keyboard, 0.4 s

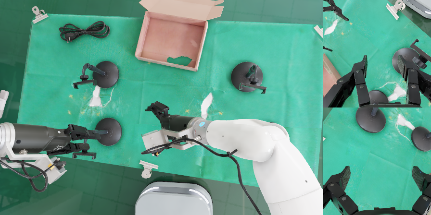R -180 806 1, -67 74 7, -24 -31 92, 99. L -337 701 -51, 42 90 -9, -76 30 -57, 51. Camera 969, -18 98 7, 98 18 0

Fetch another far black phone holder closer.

R> d100 r26 w25 i11 q14 l13 L> d52 f39 w39 k8 q19 l7 x1
